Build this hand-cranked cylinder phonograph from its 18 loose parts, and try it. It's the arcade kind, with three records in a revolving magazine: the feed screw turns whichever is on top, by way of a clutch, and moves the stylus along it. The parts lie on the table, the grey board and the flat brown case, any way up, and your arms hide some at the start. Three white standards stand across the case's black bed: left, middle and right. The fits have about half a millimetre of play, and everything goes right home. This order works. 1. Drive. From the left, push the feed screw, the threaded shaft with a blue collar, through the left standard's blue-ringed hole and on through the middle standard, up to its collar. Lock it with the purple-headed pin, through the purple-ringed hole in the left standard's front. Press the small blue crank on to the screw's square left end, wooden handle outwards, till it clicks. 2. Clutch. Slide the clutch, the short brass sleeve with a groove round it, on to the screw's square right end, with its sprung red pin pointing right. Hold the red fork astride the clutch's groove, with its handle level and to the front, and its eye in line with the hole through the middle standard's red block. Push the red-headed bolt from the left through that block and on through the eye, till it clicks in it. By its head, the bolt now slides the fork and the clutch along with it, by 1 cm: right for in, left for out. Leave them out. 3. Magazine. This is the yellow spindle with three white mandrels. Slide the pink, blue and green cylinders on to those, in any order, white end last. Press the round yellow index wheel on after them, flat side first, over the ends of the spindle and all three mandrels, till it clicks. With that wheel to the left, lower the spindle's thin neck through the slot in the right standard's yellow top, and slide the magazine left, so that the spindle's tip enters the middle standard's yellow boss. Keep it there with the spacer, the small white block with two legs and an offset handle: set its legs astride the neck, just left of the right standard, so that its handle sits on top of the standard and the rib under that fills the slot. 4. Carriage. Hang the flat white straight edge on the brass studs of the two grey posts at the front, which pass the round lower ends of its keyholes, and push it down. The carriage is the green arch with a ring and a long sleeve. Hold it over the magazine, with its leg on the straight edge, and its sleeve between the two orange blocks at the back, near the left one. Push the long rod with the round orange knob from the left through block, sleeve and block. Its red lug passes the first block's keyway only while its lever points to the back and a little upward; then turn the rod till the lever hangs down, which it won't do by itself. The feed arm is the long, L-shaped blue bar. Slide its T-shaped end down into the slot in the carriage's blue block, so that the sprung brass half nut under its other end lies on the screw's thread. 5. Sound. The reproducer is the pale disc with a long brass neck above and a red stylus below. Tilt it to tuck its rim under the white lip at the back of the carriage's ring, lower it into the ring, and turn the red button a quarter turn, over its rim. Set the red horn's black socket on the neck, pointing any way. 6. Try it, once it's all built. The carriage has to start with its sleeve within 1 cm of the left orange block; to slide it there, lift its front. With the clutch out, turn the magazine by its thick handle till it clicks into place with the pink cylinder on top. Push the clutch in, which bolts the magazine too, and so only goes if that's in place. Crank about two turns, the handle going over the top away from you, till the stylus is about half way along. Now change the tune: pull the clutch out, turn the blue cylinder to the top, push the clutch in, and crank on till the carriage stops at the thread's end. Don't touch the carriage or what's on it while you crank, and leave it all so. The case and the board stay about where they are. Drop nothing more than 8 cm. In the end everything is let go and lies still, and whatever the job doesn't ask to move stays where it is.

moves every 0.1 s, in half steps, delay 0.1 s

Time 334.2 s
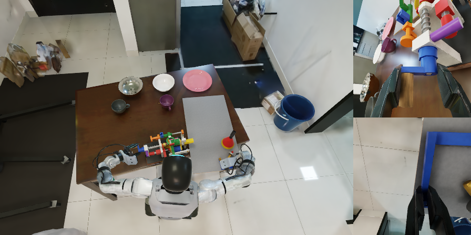C559 R589805343489599498484500599008e579734311 L451778364576533556515575435047e424742306

L522488499504506492490
L522488499504506492490
L522488499504506492490
L522488499504506492490
L522488499504506492490
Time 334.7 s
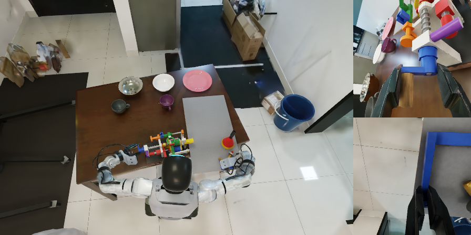C559 R589805343489599498484500599008e579734311 L451778364576533556514575435047e424742306

L522488499504506492490
L522488499504506492490
L522488499504506492490
L522488499504506492490
L522488499504506492490
L522488499504506492490
L516490499504504494490
L512494499502504496490
L506496500502502498490
L504498500
L504498500502502498518
L504496500500502498518
L504498500500502500512
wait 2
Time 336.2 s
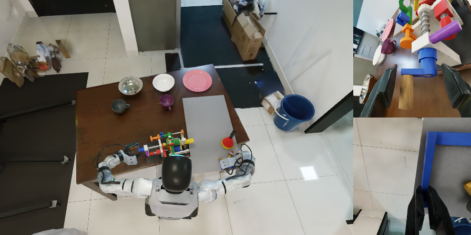C559 R589805343489599498484500599008e579734311 L452778364577533555514575435063e424742306

hold
hold
hold
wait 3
R500482500 L488486493
R500462500 L477472485
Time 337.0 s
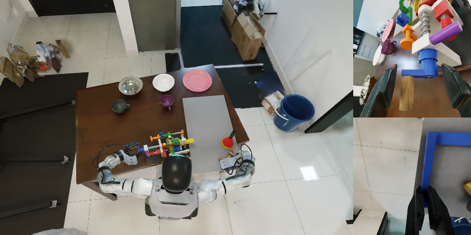C559 R589805343489599498484500599008e579733311 L452778364577533555514575435063e424741306

R472450505512492507493 L483452477488500493464
R446452508525482517493 L497440474475500485464
R413458514537470524493 L523442479455500476478
R395462521545462528493 L541450484443500471495
R383460521549460532493 L549462488434498467500
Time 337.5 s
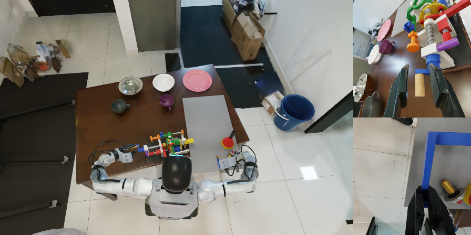C559 R581795344480597512476483596008e581726303 L451766360579537548517563424028e421729304

R379458522551458532493 L549468488432498467500
R381460517551458532493 L549476486430498467500
R381458517551458532493 L547478486431500469500
R383458515551458532493 L547482486431500469500
R384456513551460532493 L545486486431500471500
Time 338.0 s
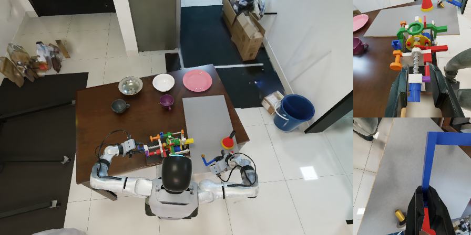C559 R557786350451579538460441571008e582723298 L461758358588537529526515404028e422720306

R384456513551460532493 L545492486431500471500
R384456513551460532493 L545494486431502471500
R384456513553460532493 L547500486431502471500
R386454511553460532493 L545504486431502473500
R388452511553460532493 L545510486431502473500
